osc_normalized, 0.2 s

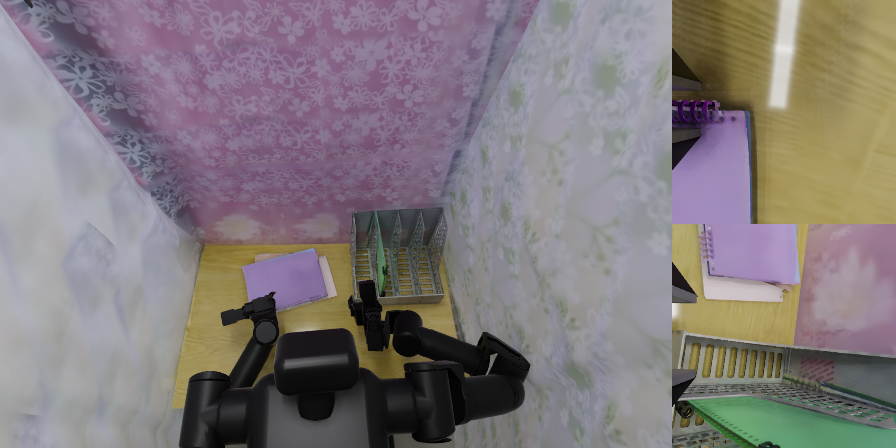R 359 -138 192, 74 8 -67, 11 -99 0, 50. L 383 212 36, 24 10 -97, 94 23 26, 29. Camera -82 -35 1349, 54 -3 -84, -5 -100 0

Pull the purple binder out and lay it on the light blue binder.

[0.000, 0.000, 0.000, 0.000, 0.000, 0.000, 0.07, -0.024, -0.014, 0.130, 0.012, -0.059, -0.002, 0.44]
